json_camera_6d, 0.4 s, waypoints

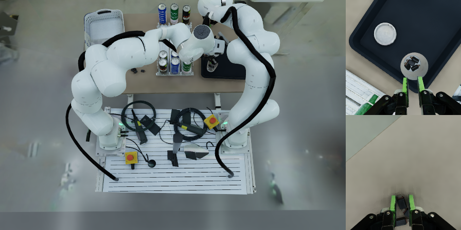R 249 -632 1329, 0 25 97, 81 56 -14, 21. L 223 -330 1141, 28 7 96, 58 78 -23, 20. Camera 1151, 0 -24 -97
{"right": {"position": [0.249, -0.632, 1.329], "rotation": [0.580, -0.789, 0.202, 0.815, 0.562, -0.143], "gripper": 0.021}, "left": {"position": [0.223, -0.330, 1.141], "rotation": [0.762, -0.622, -0.178, 0.582, 0.779, -0.232], "gripper": 0.020}}

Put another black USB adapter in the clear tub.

{"right": {"position": [0.249, -0.636, 1.316], "rotation": [0.586, -0.785, 0.202, 0.810, 0.568, -0.145], "gripper": 0.000}, "left": {"position": [0.175, -0.338, 1.098], "rotation": [0.810, -0.561, -0.172, 0.516, 0.821, -0.245], "gripper": 0.030}}
